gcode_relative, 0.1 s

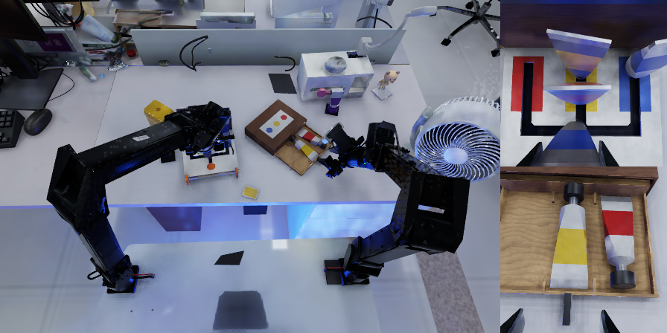R 330 -274 61, 49 49 -72, 70 -71 0, 49. L 359 94 100, 49 6 -87, 13 -99 0, 35. Camera -121 -16 832, 48 -2 -88, -3 -100 1

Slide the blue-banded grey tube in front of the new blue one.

T1 G91 G1 X0.0 Y0.0 Z0.0 A0.0 B0.0 C0.0 S49.9
T2 G91 G1 X1.3 Y-8.1 Z0.0 A0.0 B0.0 C0.0 S24.2
